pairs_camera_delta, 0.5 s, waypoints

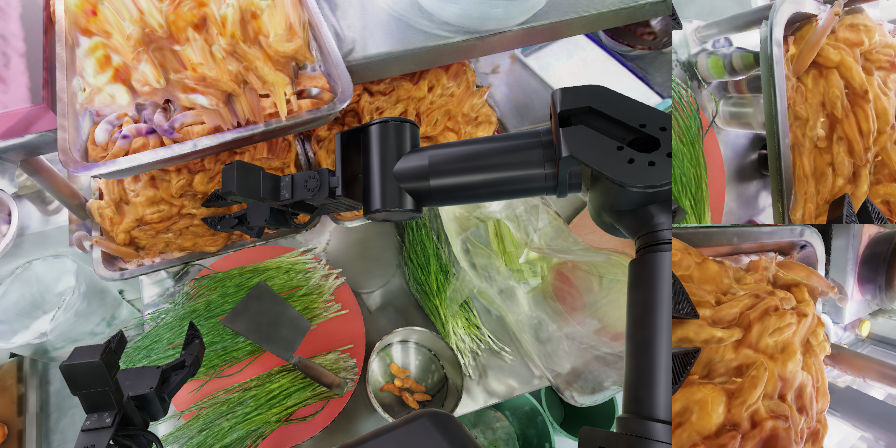R -211 -19 731, -82 10 56, 0 -98 18, 19. L -281 162 690, -10 -48 87, 99 -12 4, 103. Camera 1029, 0 -44 -90

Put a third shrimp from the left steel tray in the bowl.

R: position x=+31 y=-13 z=-45 rotation rx=+0.2 ry=-0.6 rz=+0.1 grip=-4
